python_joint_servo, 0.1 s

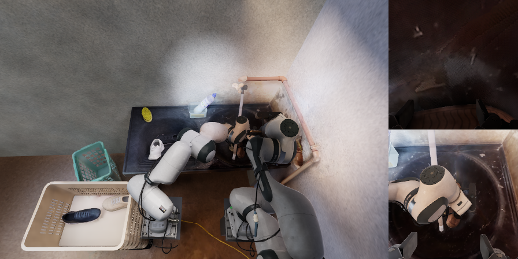R joints -1 -63 -9 -164 -6 128 -5, 348 -302 261, 46 0 -89, 0 -100 0, 89. L joints -38 63 -13 -77 -2 150 50, 495 -343 -164, -2 -29 -96, -100 3 1, 89. Camera -184 33 1157, 52 2 -85, 3 -100 0
right.servo_j([-0.016, -1.106, -0.156, -2.859, -0.108, 2.226, -0.086])
right.gripper.move(0.089)
left.servo_j([-0.661, 1.093, -0.226, -1.348, -0.041, 2.613, 0.875])
left.gripper.move(0.089)

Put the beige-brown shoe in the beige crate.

left.servo_j([-0.692, 1.091, -0.165, -1.356, -0.009, 2.598, 0.837])
